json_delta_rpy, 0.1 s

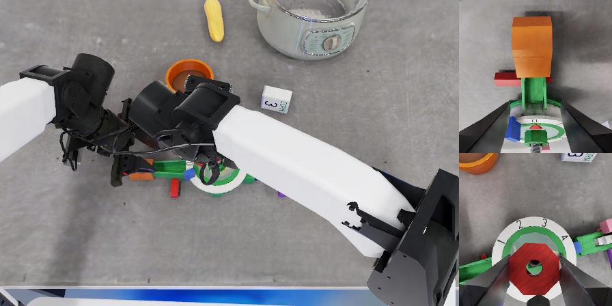R 318 24 134, 46 -10 -88, -22 -97 -1, 40. L 318 139 75, 1 -53 -85, 100 2 0, 46. Camera 4 -1 706, 46 0 -89, 3 -100 2

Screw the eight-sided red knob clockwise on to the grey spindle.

{"right": {"grip": 0.00}, "left": {"position": {"x": 0.0, "y": -0.6, "z": 0.2}}}
